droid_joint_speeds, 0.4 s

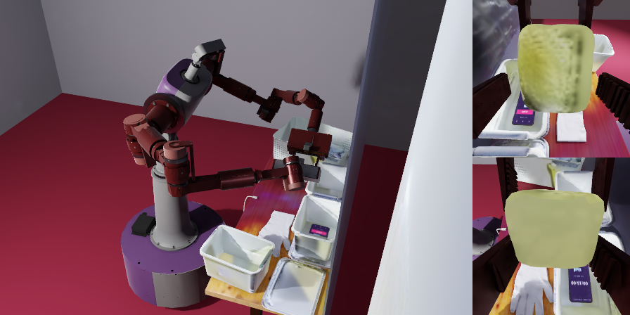R joints 38 46 -9 -74 138 68 -67, 660 -233 271, 2 71 -71, 100 -3 0, 52. L joints -15 102 -36 -54 -91 62 40, 664 -185 271, -3 -87 -50, -100 3 1, 81. Base. Head -18 51. Camera 826 -1639 1311, -23 79 -56, 96 28 0

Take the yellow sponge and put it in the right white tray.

[0.34, -0.27, -0.21, -0.25, -0.20, 0.13, 0.48, 0.48, 0.02, -0.36, -0.12, -0.41, -0.04, 0.19, -0.11, 0.06, 0.000, 0.000, 0.000, 0.00, 0.00]
